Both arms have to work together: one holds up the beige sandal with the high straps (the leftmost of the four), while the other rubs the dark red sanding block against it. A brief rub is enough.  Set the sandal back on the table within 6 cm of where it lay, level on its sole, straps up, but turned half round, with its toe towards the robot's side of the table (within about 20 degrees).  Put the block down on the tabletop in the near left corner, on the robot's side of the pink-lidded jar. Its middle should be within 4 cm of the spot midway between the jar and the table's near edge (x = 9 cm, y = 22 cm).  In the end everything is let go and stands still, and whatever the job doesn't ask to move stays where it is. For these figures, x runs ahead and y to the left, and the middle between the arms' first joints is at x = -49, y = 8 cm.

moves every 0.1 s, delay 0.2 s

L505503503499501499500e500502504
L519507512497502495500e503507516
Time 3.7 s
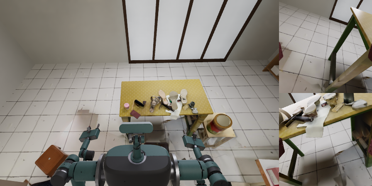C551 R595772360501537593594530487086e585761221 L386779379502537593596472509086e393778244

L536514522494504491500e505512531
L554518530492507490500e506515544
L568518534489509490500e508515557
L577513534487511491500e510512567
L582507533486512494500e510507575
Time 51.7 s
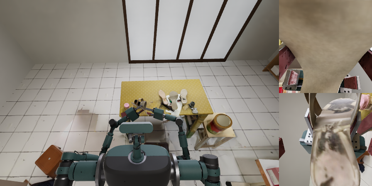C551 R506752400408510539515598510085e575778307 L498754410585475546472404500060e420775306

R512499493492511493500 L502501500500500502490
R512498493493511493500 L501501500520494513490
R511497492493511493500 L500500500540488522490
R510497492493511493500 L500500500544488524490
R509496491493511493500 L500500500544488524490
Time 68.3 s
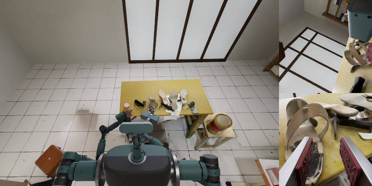C551 R526781418540537584590501457026e549768307 L478761400585476547537590478082e414780293

hold
hold
hold
hold
hold
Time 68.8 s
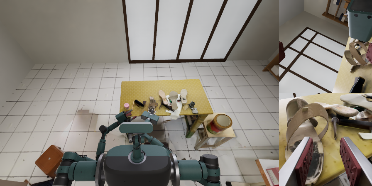C551 R526781418540537584590501457026e549768307 L478761400585476547537590478082e414780293

done
